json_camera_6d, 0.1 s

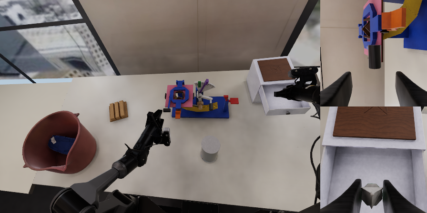R 530 -65 742, 15 -15 98, 98 -8 -17, 21. L 1 45 798, 40 -64 66, 13 75 64, 51. Camera 892, -18 -51 -84
{"right": {"position": [0.530, -0.065, 0.742], "rotation": [-0.107, -0.985, -0.137, 0.982, -0.084, -0.167], "gripper": 0.021}, "left": {"position": [0.001, 0.045, 0.798], "rotation": [0.908, 0.167, -0.385, 0.134, 0.753, 0.644], "gripper": 0.051}}

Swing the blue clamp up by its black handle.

{"right": {"position": [0.530, -0.065, 0.742], "rotation": [-0.108, -0.985, -0.137, 0.982, -0.084, -0.167], "gripper": 0.000}, "left": {"position": [0.000, 0.045, 0.801], "rotation": [0.912, 0.161, -0.377, 0.133, 0.753, 0.645], "gripper": 0.052}}
